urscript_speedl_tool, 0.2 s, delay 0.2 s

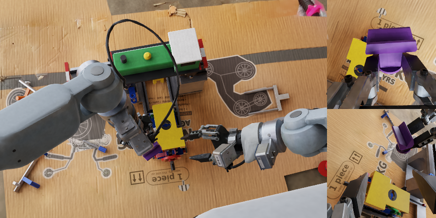R 64 974 169, -82 57 -1, -40 -56 73, 60. L -39 994 176, 30 92 -23, -83 14 -55, 26. Camera 1206, 0 96 27, 100 0 0

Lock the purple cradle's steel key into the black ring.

speedl(in_tool([0.018, -0.001, -0.001, 0.02, 0.00, -0.19]), a=5) # right
rq_move(104) # right
speedl(in_tool([0.019, -0.023, 0.027, -0.01, 0.07, 0.02]), a=5) # left
rq_move(255) # left
